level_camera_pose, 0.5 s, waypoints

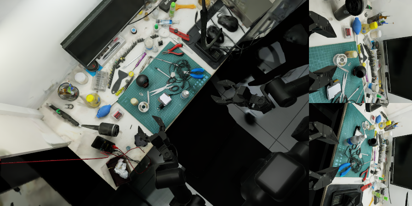R 316 1297 202, -69 65 32, 45 3 89, 69. L -39 1334 41, -48 60 64, 80 1 60, 82. Camera 1434, 0 99 10, 100 0 0
R579824301431565532545503589069 L490834260452560564580501560082

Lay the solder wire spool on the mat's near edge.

R586825302433566532544501590070 L490838272454565561580500560082
